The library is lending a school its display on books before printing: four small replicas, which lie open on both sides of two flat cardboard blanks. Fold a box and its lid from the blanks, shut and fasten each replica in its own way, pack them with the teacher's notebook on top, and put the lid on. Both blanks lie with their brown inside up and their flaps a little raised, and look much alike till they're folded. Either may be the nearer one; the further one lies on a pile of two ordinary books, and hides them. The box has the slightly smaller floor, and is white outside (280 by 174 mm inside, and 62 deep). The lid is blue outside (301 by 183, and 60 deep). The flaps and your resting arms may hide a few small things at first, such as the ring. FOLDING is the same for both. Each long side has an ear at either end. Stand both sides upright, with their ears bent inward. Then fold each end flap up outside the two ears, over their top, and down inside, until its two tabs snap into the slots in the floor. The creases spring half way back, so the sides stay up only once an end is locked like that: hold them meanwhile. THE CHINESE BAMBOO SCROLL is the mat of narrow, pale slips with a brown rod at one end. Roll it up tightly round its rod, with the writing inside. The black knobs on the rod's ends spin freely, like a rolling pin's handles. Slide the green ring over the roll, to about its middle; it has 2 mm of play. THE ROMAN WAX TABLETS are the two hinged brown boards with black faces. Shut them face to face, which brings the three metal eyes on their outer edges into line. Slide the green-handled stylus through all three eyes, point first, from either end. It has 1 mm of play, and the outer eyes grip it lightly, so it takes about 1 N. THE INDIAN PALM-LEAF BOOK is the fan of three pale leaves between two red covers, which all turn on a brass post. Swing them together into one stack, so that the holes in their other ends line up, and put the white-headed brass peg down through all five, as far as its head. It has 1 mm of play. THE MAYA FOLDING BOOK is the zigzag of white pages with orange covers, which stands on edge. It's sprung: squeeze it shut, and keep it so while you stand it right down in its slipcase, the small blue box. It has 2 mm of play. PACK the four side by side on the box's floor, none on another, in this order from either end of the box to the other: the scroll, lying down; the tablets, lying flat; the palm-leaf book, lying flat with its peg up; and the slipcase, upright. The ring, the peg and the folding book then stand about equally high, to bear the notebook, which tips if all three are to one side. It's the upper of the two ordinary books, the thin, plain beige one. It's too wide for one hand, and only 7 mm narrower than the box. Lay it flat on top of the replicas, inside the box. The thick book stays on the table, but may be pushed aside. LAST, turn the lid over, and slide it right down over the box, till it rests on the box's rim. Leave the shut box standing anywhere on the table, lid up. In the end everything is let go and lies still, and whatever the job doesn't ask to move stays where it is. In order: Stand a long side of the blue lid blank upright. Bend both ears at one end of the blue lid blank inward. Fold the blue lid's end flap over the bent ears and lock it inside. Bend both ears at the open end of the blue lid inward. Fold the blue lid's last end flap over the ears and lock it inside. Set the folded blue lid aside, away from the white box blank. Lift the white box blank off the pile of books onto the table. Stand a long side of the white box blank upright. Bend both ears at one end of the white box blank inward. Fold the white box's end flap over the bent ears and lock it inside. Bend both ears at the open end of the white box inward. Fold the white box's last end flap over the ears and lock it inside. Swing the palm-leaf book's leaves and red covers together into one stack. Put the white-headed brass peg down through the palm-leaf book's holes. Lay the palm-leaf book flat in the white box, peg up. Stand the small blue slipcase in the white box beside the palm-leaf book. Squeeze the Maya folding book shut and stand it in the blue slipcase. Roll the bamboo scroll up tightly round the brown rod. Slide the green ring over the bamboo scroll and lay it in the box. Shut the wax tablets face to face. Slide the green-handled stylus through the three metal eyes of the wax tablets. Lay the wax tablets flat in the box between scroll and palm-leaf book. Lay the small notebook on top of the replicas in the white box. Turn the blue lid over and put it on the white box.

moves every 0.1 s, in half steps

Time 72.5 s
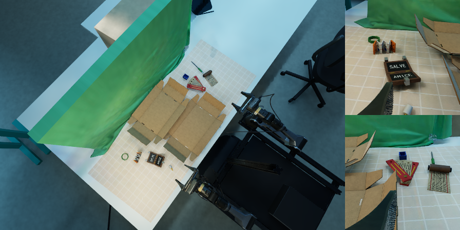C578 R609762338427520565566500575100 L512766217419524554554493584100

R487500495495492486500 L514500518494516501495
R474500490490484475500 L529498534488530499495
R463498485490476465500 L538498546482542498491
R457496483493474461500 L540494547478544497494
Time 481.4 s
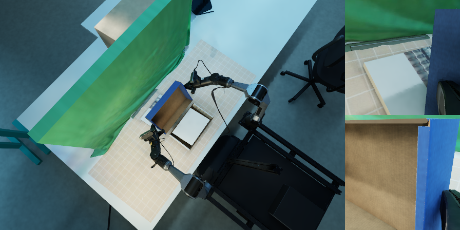C578 R517763356414551496515534593000 L468762291483550585586465538000

hold
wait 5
R499518496 L500518500
R499536496 L502536499499500498500
R501550494499500498500 L503550497
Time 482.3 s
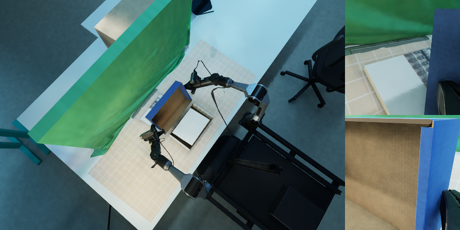C578 R517764357414550496514532594000 L468762292482549585587467537000

R502558492 L505566495496498493500
R510546486495500497500 L509564490496496493500
R513534480 L514554485496496493500
R518514478 L519536482498496493500
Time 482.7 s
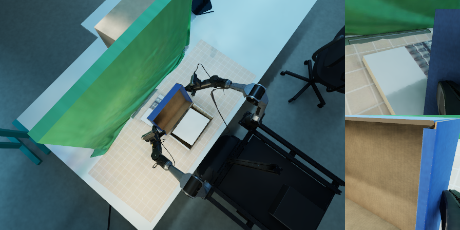C578 R519772356415553495515533593000 L470769290483550585587466537000

R523498475 L524522479497496495500
R523482475 L524504477497498495500
R523472475498500501500 L524494477497498495500
R523468473497500497500 L524490477494496492500
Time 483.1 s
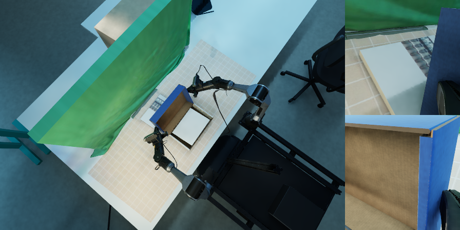C578 R523771353415553495516534593000 L474767288483550585587466537000

R525466471493500494500 L527490474493496488500
R531464466492500492500 L532488471489498485500
R536466463490498489500 L537486468488498483500
R541466458487498487500 L544486461486498480500
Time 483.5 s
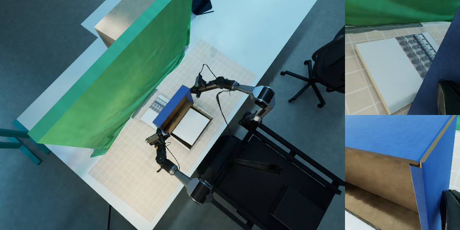C578 R527765350417555495518536592000 L478762285485553583585464538000

R546468453485498484500 L549488458485498478500
R555474449482498479500 L556494454482498473500
R560480447479500476500 L559500450478498470500
R561488443475500474500 L562506447477498468500
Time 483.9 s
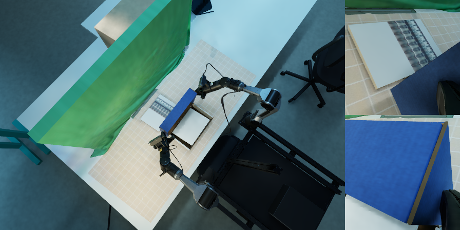C578 R536760343424564489522541589000 L487757278491561578581459542000

R561492445475500474500 L562512449475498465500
R543496459482500481500 L544516461482496473500
R536498463483500484500 L539520466485496476500
R533500467485502486500 L534520471487496478500
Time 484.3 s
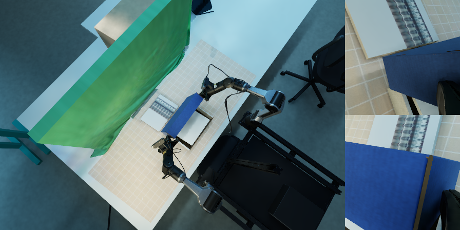C578 R543760338432571483526545585000 L494757272499569572576453545000

R531502466485502486500 L533518473489496479500
R523500473488502491500 L526518479492496484500
R518502476489502493500 L518518484493494486500
R516502477491502496500 L513518487495494486500
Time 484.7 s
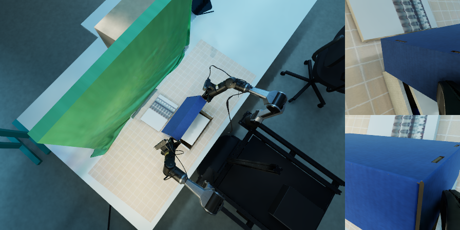C578 R547760335437575480529547583000 L498758269504573568573451547000

R513502479491504496500 L513516487495494486500
R513502479491504496500 L513516487495494488500
R511502478489502495500 L513516487495494488500
R511502478489502495500 L513516487495494488500
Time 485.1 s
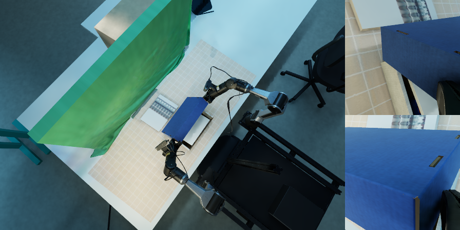C578 R550761333439576478531548582000 L501759267507575566571450549000

R508500483492502498500 L508514492496494491500
R503500486494504501500 L503512497500494492500
R500498490494504501500 L500510500501494494500
R498496491495504503500 L498510500501494494500
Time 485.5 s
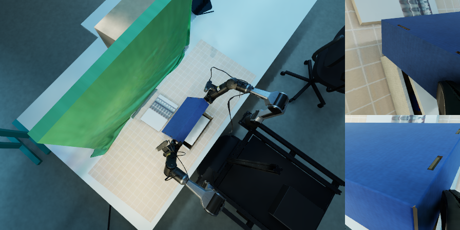C578 R551761332441577477531549581000 L502759266508576565571450550000

R498496493495504503500 L498508501501492494500
R496496493495504503500 L498508501501492494500
R495496495 L496506501501494496500
R495494497 L495504503502494499500
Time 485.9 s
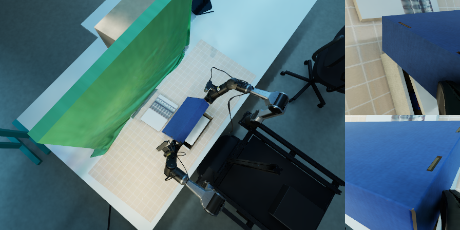C578 R551762331441577476532549581000 L503760266509576564570449550000

R495494497 L495502503502494499500
R495494497 L495500503
R494496499 L497498503
R494496499 L497498503
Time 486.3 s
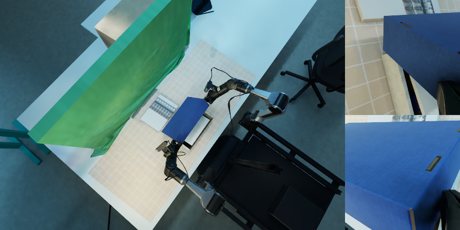C578 R551762331440577476532550580000 L502761266508576565568448552000

R494496499
R496496499
R496496499
R496496499
R496496499
R496496499
R496496499
R496496501
R509504490497500497500 L512506493497500495500
R521512482492500490500 L525514483493500488500
R531520474489500485500 L536522478490500483500
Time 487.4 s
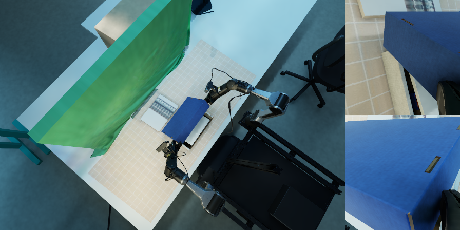C578 R552762330441577475534551579000 L503761265509576564566447554000

R538524472486500482500 L543526473486502482500
R540528472484498480500 L545528474484504480500
R539530474483498477500 L547530476483506477500
R538532480483500477500 L546532478483506477500
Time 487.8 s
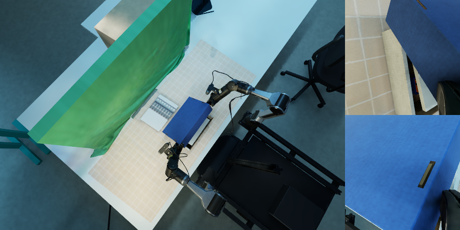C578 R558766326449580469538553575000 L508765261516579559561445558000

R537534482484500480500 L545532482485504478500
R528528488487500485500 L536526488488504483500
R523528491491500487500 L531526491493504488500
R518526492494500492500 L527526492494504492500
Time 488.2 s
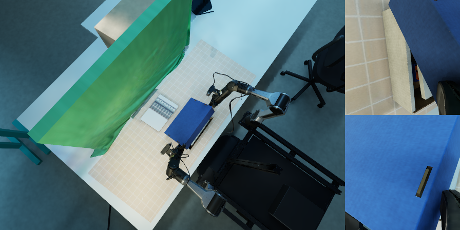C578 R562769323454582465542555573000 L512769259521581555557444560000

R516526494495500495500 L524524493497504495500
R511520496 L519518496
R507516498 L515514497
R504514499 L513512499
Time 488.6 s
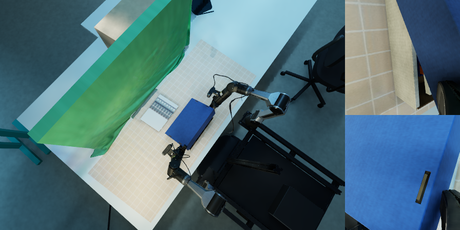C578 R564772322457582463543554572000 L515772257523582553556444561000

R506516499 L513514499
R506516499 L515514499
R504510501 L510508500
R500504502 L508502502
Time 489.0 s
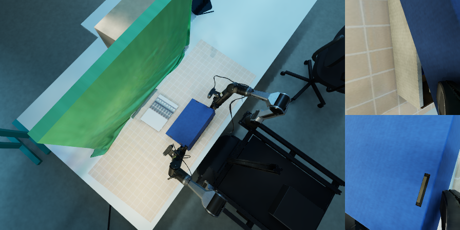C578 R566775321457583463543554572000 L516774257523582553557445561000

L507500504
R497498503 L507498504
R497498503 L505498503
R497498503 L505498503
R497498503 L505498503
R497498503 L505498503
R497498503 L505498503
R497498503 L505498503
R497498503 L505498503
R497498503 L505498503
R497498503 L505498503
R497498503 L505498503
R500502502502500507500 L508504502503502503500
R500508500506500510500 L508508500507502506500
R500512498509500514500 L508512500510502511500
